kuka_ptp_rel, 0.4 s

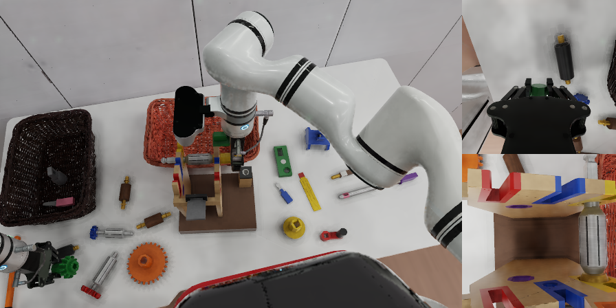R joints 88 112 -97 -35 -133 -97 140, 404 -35 179, 2 1 -100, 99 -16 2, 35. L joints -19 -85 94 73 -54 -93 -88, 278 395 67, -5 -5 -100, 99 -10 -5, 23. Camera 112 38 792, 44 -10 -89, -21 -98 0

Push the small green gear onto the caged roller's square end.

R: GRIP(0.0)
L: PTP_REL {A1 1.56, A2 -2.64, A3 0.51, A4 14.03, A5 5.06, A6 -0.65, A7 -10.79}
L: GRIP(0.0)
